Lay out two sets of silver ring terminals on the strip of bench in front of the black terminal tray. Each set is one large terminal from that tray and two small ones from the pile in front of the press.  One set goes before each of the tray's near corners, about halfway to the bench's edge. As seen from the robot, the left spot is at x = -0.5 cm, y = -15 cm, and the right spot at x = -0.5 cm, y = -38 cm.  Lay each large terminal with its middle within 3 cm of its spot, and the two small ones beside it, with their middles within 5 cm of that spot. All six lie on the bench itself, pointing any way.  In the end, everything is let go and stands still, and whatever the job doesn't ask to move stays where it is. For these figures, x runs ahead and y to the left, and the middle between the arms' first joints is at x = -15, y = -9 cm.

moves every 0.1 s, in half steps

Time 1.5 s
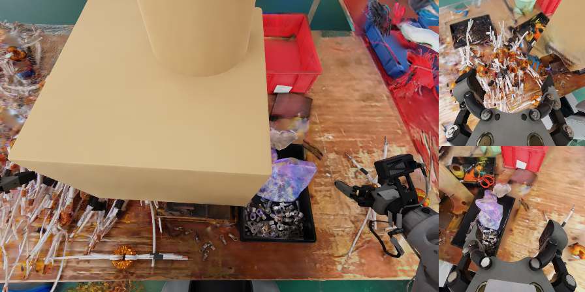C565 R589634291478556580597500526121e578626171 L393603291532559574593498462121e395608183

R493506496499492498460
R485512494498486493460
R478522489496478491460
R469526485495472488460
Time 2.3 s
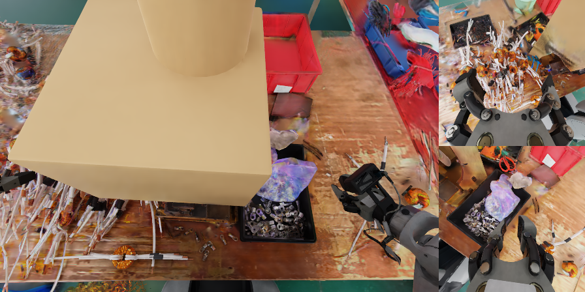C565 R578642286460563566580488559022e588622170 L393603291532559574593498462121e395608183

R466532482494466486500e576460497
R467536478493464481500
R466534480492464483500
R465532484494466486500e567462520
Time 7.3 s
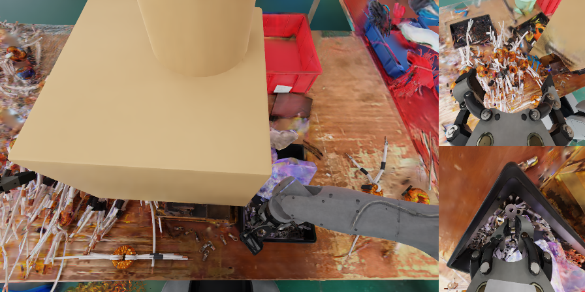C565 R535694265480596483439501579012e608592246 L393603291532559574593498462121e395608183

R504502499500500500489
R504486499
R504468499
R500448500
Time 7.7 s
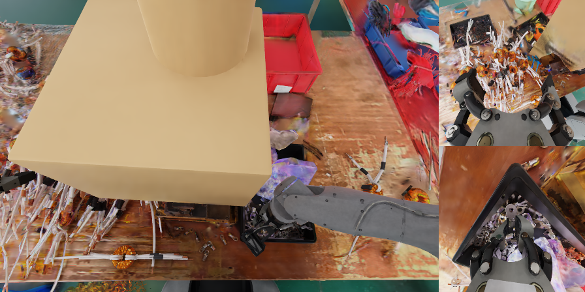C565 R536691264480596482439502579012e610590246 L393603291532559574593498462121e395608183

R499436504e515452513
R498438506e512448516
R502444509
R500468506
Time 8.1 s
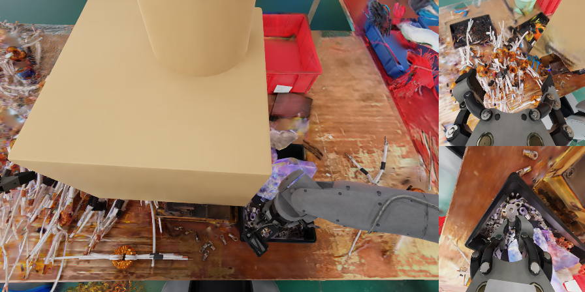C565 R535680265480596483439501579012e612583248 L393603291532559574593498462121e395608183

R499488502
hold
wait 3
R517498486500506500490
R535500473500512500490
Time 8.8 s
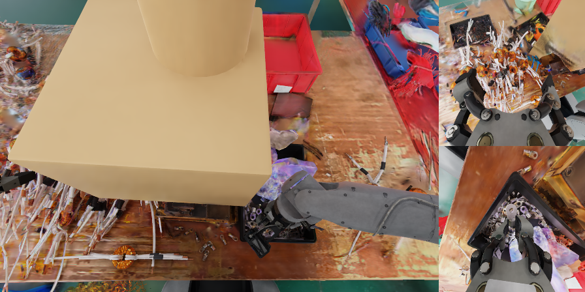C565 R537679263479597484441501580012e615581245 L393603291532559574593498462121e395608183

R553502461500516500490
R559504455500518500490
R554504457498518499490e542478450
R554502457498518499490e538476447
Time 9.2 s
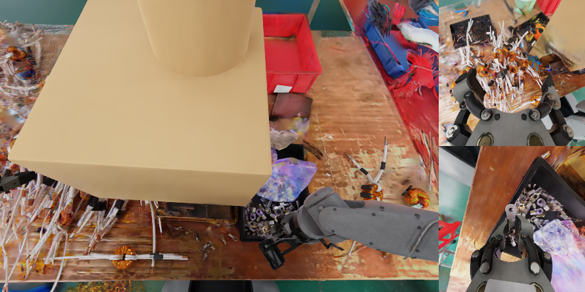C565 R548679255478596486451501587012e623578235 L393603291532559574593498462121e395608183

R558500458501518498490
R561502453500520500490
R538502469498512499490
R540508470498512499490
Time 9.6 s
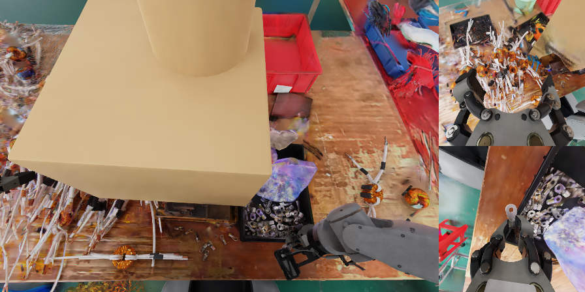C565 R557680248477597489460501592012e630575223 L393603291532559574593498462121e395608183

R549510466500516500490
R563514454498522499490
R561526462498522499490
R559536467498520499490
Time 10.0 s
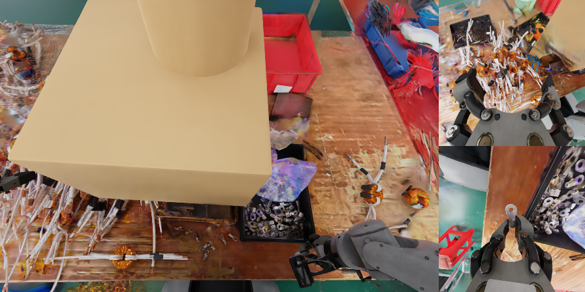C565 R568683241475596492473500596012e633572212 L393603291532559574593498462121e395608183

R551534475498516499490
R541536481498514499490
R533538487501510498490
R529536487499508498490
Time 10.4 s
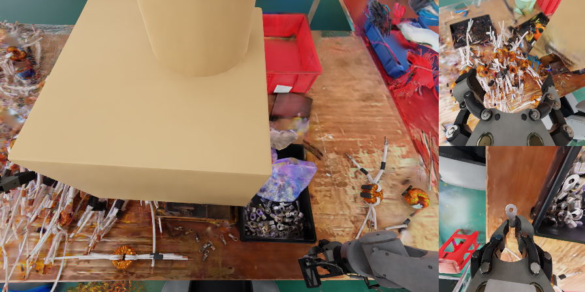C565 R575690239475597495481500598012e634571208 L393603291532559574593498462121e395608183

R515522490
R506520495
R503522497499502502490
R503522497
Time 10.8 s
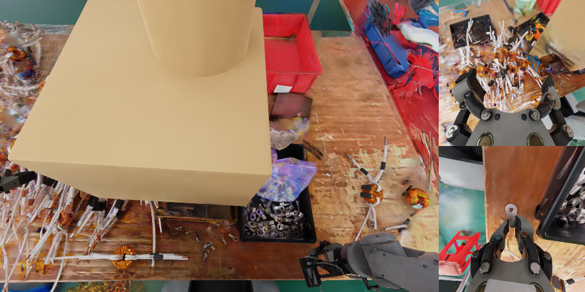C565 R578694238474596495484501599012e633573210 L393603291532559574593498462121e395608183

R505518497
R501514496
R501514496
R499514498
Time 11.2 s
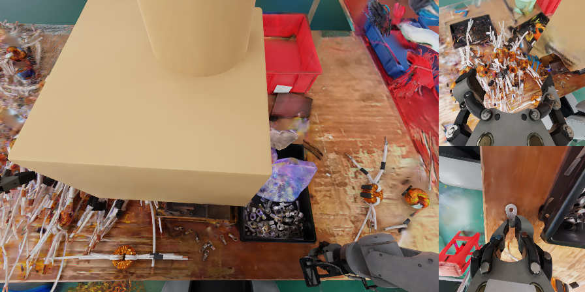C565 R578697237474596494484501599012e633574211 L393603291532559574593498462121e395608183

R498514499
R498512499
R499506498500500500514
R499502498500500500509
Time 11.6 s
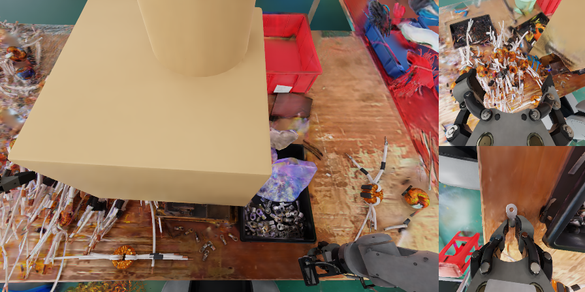C565 R578699237474597495484501599017e632575213 L393603291532559574593498462121e395608183

R499502498500500500506
hold
hold
hold
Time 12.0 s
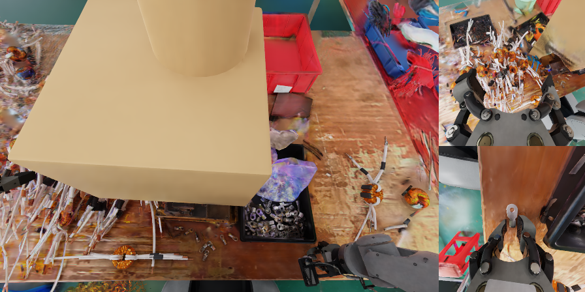C565 R578699237474597495484501599020e633574212 L393603291532559574593498462121e395608183

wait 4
R498476501500502500500
R493454502500504500500
R474434511502518501500
R458426517502530501500
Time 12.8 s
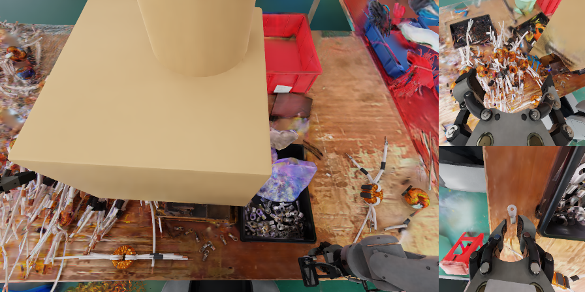C565 R575690237475597496493502600020e634572208 L393603291532559574593498462121e395608183

R445434524502534501500
R443448531502534501500
R442466542501534502500
R442476550503532503500
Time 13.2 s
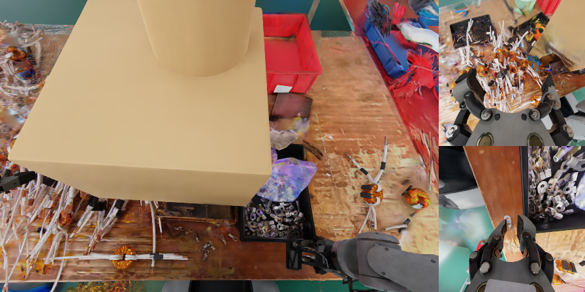C565 R565681242475597502517502599020e634571209 L393603291532559574593498462121e395608183

R463486535502518501500
R462492537502518501500
R456496552502528501500
R461496543501520502500
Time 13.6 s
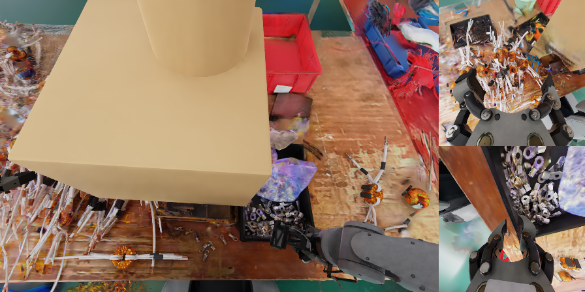C565 R556680251475597508537501593020e631576219 L393603291532559574593498462121e395608183

R461496541502520501500e482530534
R458496550500528500500e476536539
R460496538499520502500
R465498536500518500500
